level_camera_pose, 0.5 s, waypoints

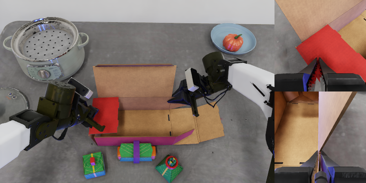R 120 624 401, -79 62 -1, -1 0 100, 3. L -120 592 340, 40 74 54, 80 1 -60, 0. Camera 689, 1 82 57, 100 -1 0
R530656350421562499499500600003 L470648335540574554580501440000

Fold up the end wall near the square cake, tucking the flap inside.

R530656350421562499498500600000 L471646333515585550596500472013
